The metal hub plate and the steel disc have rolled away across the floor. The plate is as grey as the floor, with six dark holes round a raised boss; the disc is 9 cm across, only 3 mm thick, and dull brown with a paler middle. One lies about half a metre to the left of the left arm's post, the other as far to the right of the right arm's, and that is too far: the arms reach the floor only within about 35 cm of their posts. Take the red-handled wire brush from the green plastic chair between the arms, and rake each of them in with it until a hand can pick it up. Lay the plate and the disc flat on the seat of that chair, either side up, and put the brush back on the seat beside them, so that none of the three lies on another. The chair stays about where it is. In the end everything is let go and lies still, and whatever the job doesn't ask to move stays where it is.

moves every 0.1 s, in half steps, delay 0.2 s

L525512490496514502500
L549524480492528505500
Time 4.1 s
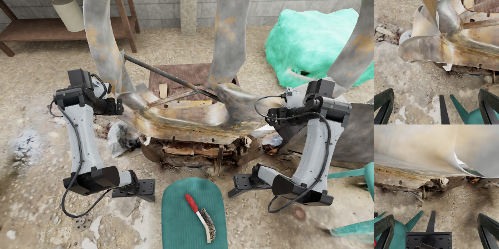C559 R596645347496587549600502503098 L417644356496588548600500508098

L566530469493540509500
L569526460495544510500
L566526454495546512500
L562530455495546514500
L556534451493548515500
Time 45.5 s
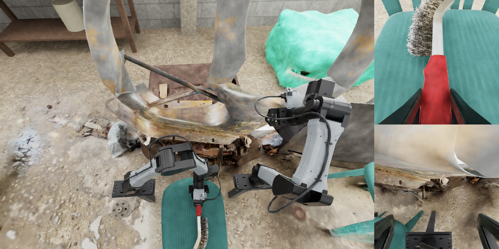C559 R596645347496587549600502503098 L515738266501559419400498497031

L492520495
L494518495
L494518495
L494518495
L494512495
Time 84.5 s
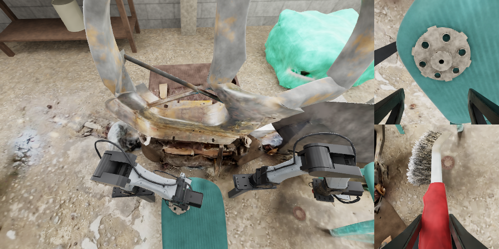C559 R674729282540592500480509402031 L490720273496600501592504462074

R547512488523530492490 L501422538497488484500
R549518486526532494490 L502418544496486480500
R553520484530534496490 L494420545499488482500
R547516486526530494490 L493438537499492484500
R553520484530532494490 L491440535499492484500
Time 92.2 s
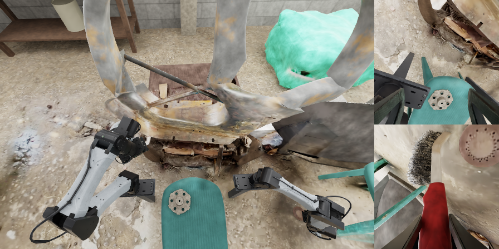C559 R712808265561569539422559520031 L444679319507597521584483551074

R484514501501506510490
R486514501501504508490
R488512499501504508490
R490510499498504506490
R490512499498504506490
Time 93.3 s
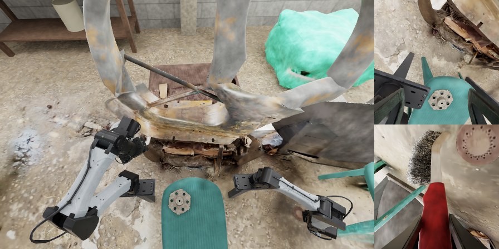C559 R711808265560569539421557522031 L444679319507597521584483551074

R475514514
R471514514
R467514515
R465514515
R463514515
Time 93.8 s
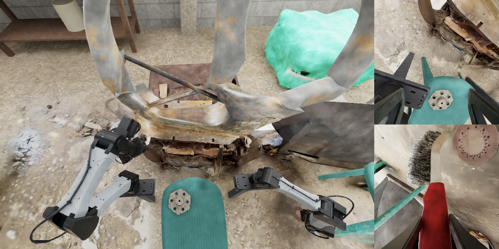C559 R708808266561570537421557522031 L444679319507597521584483551074

R459512515
R457512516
R457512518
R457512520
R457512518504498504490
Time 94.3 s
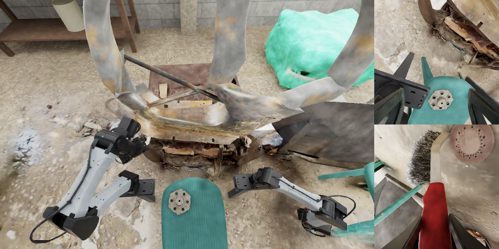C559 R704808268561571536421557522031 L444679319507597521584483551074

R455512518506498503490
R453512518506498503490
R451512518506498503490
R453512520506498503490
R457512520504498504490
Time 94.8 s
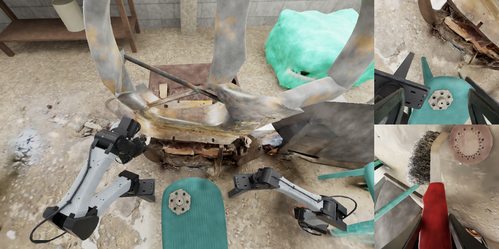C559 R699808269561571536421557521031 L444679319507597521584483551074

R461510519504498504490
R461510517506498503490
R461510517506498503490
R461510517506498503490
R467510517506498503490
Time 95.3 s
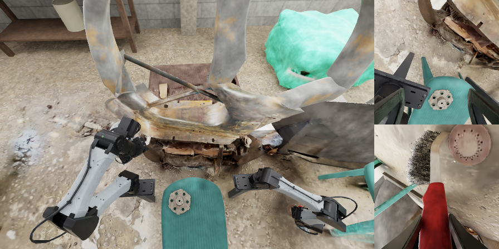C559 R695808270561570536421558521031 L444679319507597521584483551074

R473510516506498503490
R475510514506498505490
R475510514506498505490
R477510514506498503490
R477510514506498503490
R477510514506498503490
R477510514506498503490
R474510522506498503490
R472508530506498503490
R471508535506498505490
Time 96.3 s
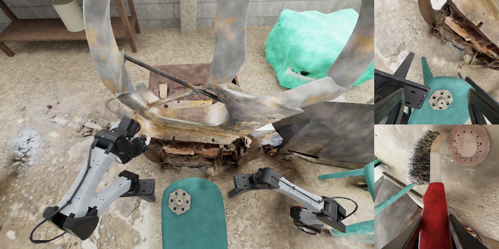C559 R694808270561570536421558521031 L444679319507597521584483551074

R473506536506498505490
R475504540506498505490
R478504544506498505490
R473504542508498503490
R467504539510496503490
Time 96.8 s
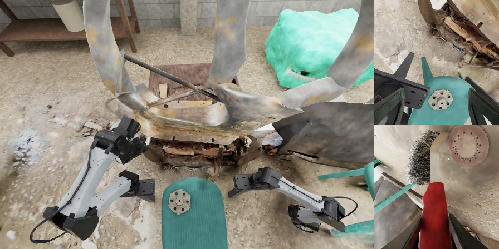C559 R691808272561571534421558521031 L444679319507597521584483551074

R463504537510496503490
R463504537510494503490
R459504536510494503490
R459504536510494503490
R457504534510494503490
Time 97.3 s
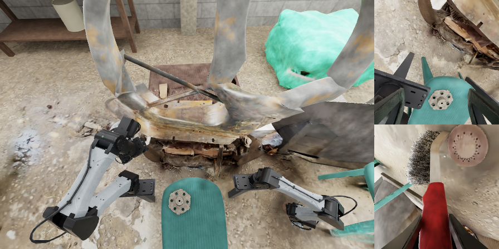C559 R688808274561572533421558522031 L444679319507597521584483551074

R456504532510494503490
R454504532510494501490
R454504532510494501490
R454504532510496503490
R458504530510496501490
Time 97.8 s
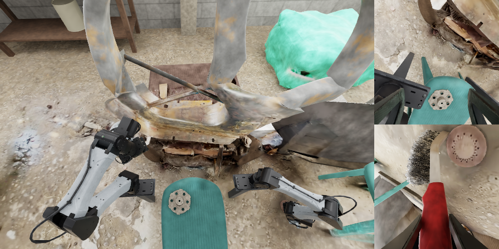C559 R683808276561572533421557521031 L444679319507597521584483551074

R462504529510496501490
R466504527510494501490
R466506527510494501490
R464506527510494501490
R468506527510494501490
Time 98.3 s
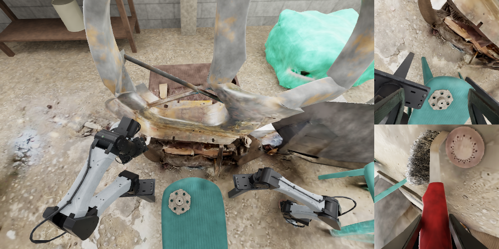C559 R680807277561572533421557521031 L444679319507597521584483551074

R472506524510494501490
R476506524510494501490
R476506524508496501490
R478506524508496501490
R478506524508494501490
R482506522508496499490
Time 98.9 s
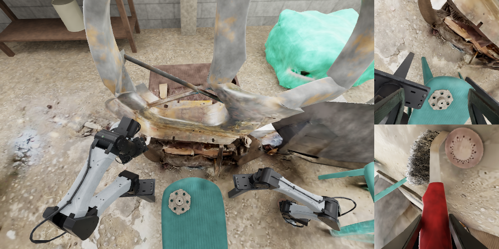C559 R678807278560572534420557521031 L444679319507597521584483551074

R482506522508496499490
R482506522508496501490
R484504519508496501490
R485504517508496501490
R485506517508496501490
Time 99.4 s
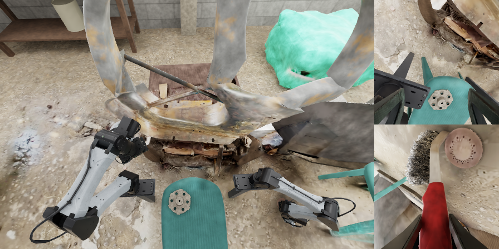C559 R677807278561572534421557521031 L444679319507597521584483551074

R487504517506496502490
R489504517506498503490
R489504517506498503490
R490504523506498503490
R489504531506498503490
R487504539506498503490
R489502543506498503490
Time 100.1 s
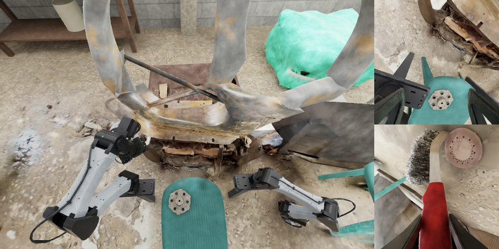C559 R676808278561571535421558521031 L444679319507597521584483551074

R491502543506498503490
R495500541506500503490
R497500538506500503490
R497500538506500502490
R497498536506500502490
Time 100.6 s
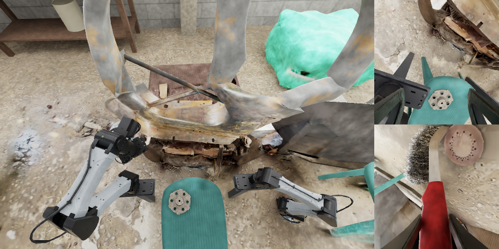C559 R675808283560572535420557521031 L444679319507597521584483551074

R497498538506500502490
R491496533508498501490
R486496525506500502490
R482496520506500502490
R480496520
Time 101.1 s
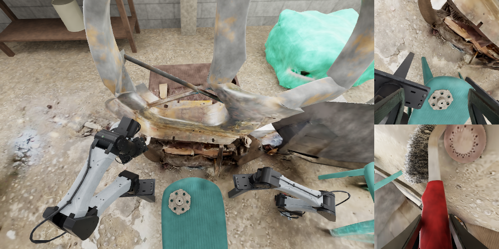C559 R673808288560572535420556521031 L444679319507597521584483551074

R479496518
R477496516
R479496514
R479494514504498502490
R481494512504500504490
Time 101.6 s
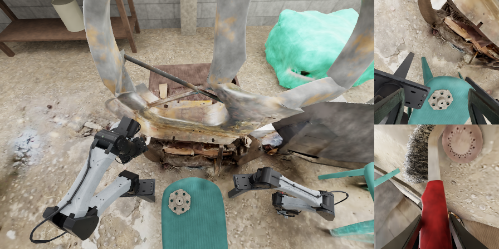C559 R668808290560572536420556522031 L444679319507597521584483551074

R483494509
R486494505504500504490
R488494503
R488492503502502504490
R484492505504502506490
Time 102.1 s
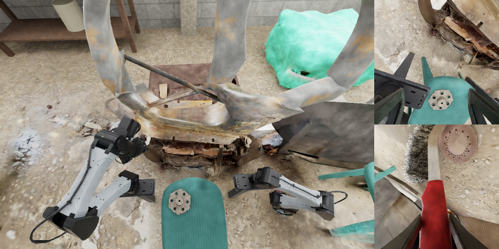C559 R665807292558573537419554521031 L444679319507597521584483551074

R492494503
R502494498
R504494498
R504494498
R504494498
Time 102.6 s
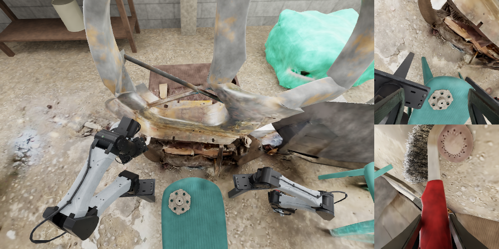C559 R662807293556573539418553521031 L444679319507597521584483551074

R504494496
R504494496
R504494496
R518494495
R532492493
R545488488
R557486485
R563472487502502496490
R565460489502498494490
R568464492503486490490
R572468498505476484490
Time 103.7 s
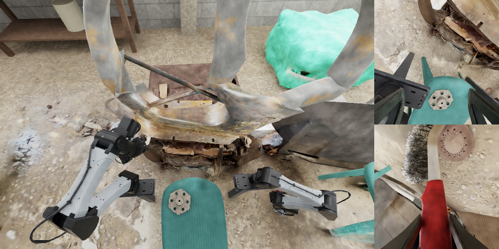C559 R664806293553575540415548522031 L444679319507597521584483551074

R576470500506470475490
R570472494502478474490
R573472490500478472490
R577472488502476472490
R583470489504472470490
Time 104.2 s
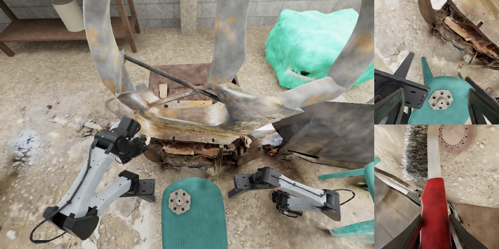C559 R664805296544574551411543516031 L444679319507597521584483551074

R583470485501474468490
R579470479497482468490
R576470478493488468490
R574470476493490468490
R574470476493492468490
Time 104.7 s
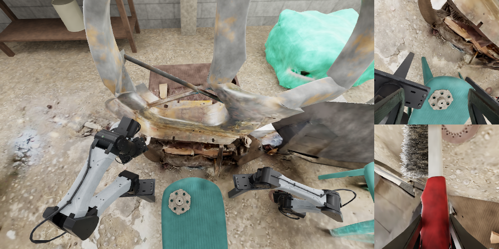C559 R665806299538570560410542509030 L444679319507597521584483551074

R574470476494492470490
R574470476494494470490
R568472478494494472490
R557474481494494476490
R545478484495496482490
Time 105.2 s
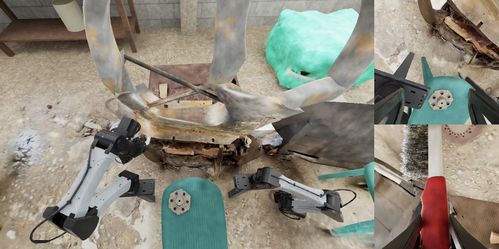C559 R668805298540569561411545508030 L444679319507597521584483551074

R535480485495498486490
R527484488497500490490
R517490493
R508496495
hold
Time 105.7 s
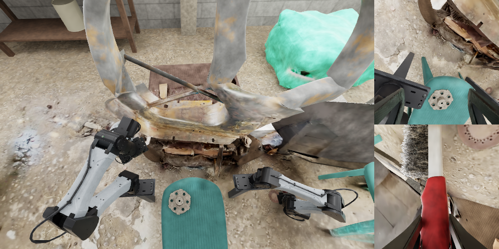C559 R673803297544566560415552505030 L444679319507597521584483551074

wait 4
R508498499514492503490
R518496501526482504490
R526490502536474497490
R527490508539470489490
R497514518529478488490
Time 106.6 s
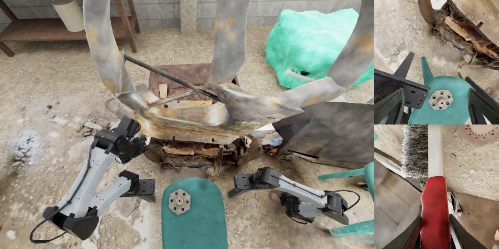C559 R677801295538563568412546507030 L444679319507597521584483551074

R468540527517486489490
R454542530512492497490
R448540526510496505490
R454536522508498505490
R459532517506498505490
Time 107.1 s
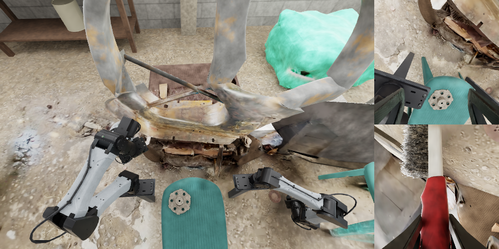C559 R681801295535552578415552503030 L444679319507597521584483551074

R455532520506498505490
R451532520507498507490
R452532522507498507490
R448530522507498507490
R446528523507498507490
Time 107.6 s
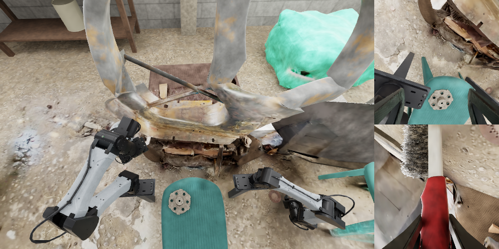C559 R680803295535551578415553503030 L444679319507597521584483551074

R446526523509500509490
R446526525509500509490
R446526529509498511490
R446524531509498513490
R450524530509498511490
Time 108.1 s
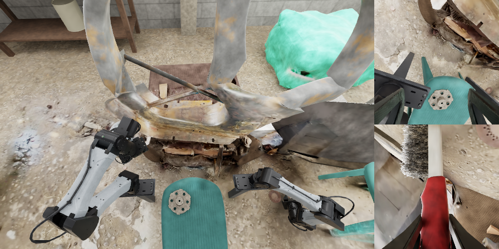C559 R679804294536551578416554503030 L444679319507597521584483551074

R450524530509498511490
R456520526509498511490
R471510518507500507490
R485508509503500508490
R489508507500502506490
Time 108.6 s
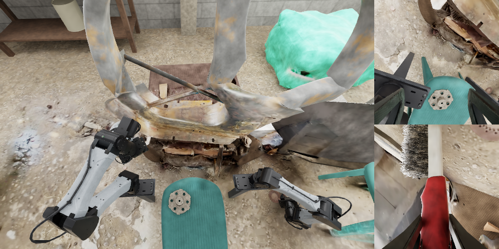C559 R674805297534549580415553503030 L444679319507597521584483551074

R490508505500502506490
R492508503500502506490
R492508503500502506490
R494508500498502506490
R494508502498500506490
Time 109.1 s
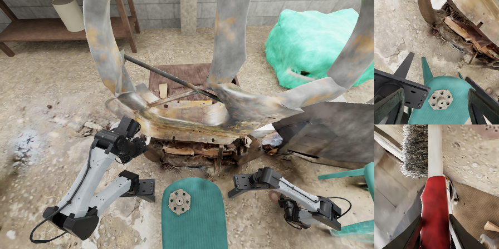C559 R674805297535549580416553504030 L444679319507597521584483551074

R492508503
R494508502
R494508500
R494506500
R492508503
R492506503
R494506502
R486502503
R478500504
R470500504
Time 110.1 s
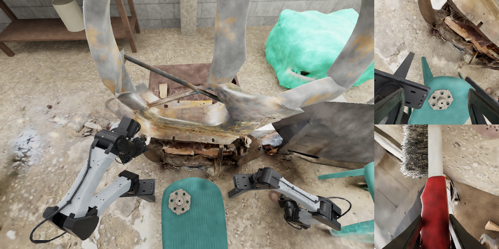C559 R674805297535548580415553505030 L444679319507597521584483551074

R462498505498500506490
R462498503499502508490
R464496499499502508490
R467496495497502506490
R469496494497502506490
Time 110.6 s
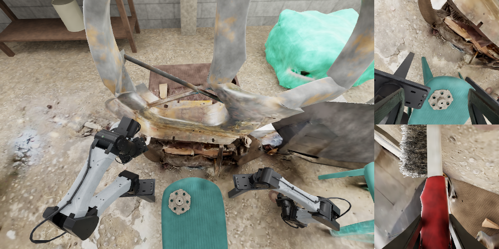C559 R670805299534547581415553505030 L444679319507597521584483551074

R469496494495502506490
R469496492495502508490
R469494492495500508490
R471496490495500508490
R469496492493500509490
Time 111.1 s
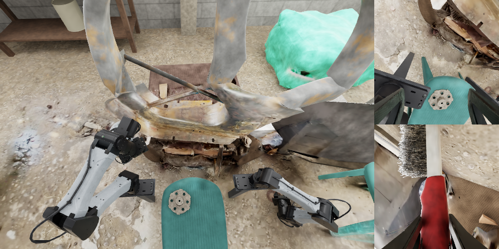C559 R664805300534547582415552505030 L444679319507597521584483551074

R469496492493500507490
R469496491493500507490
R473496488493500507490
R473496488493500507490
R473496488492500505490
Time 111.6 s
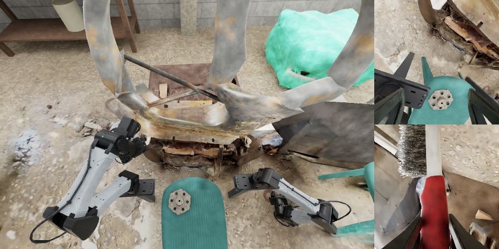C559 R659804301533547582414550506030 L444679319507597521584483551074

R475496488490500505490
R479496488490500505490
R483496485490500503490
R487496485490500503490
R487496483490500503490
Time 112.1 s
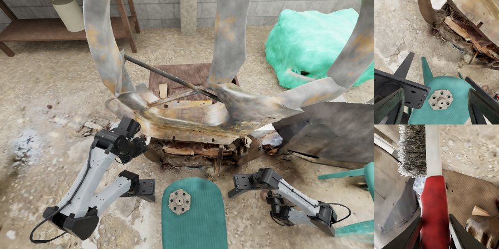C559 R653804302532547582413549506030 L444679319507597521584483551074

R487496483490498503490
R493496483490498503490
R497498482490498503490
R501498482490498501490
R501498482490500501490
